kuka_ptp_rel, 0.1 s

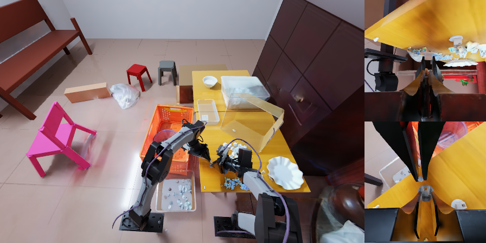R joints -6 78 30 -3 -53 -39, 286 -136 567, 45 76 -46, 83 -55 -8, 16. L joints -33 126 104 -66 30 -93, 301 -100 590, -25 -43 -87, 86 -50 0, 6. Camera -54 16 1371, 62 4 -78, 5 -100 -1

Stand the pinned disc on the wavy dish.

R: PTP_REL {A1 -0.11, A2 0.15, A3 0.22, A4 -0.26, A5 -0.09, A6 -0.22}
R: GRIP(0.0)
L: GRIP(0.0)
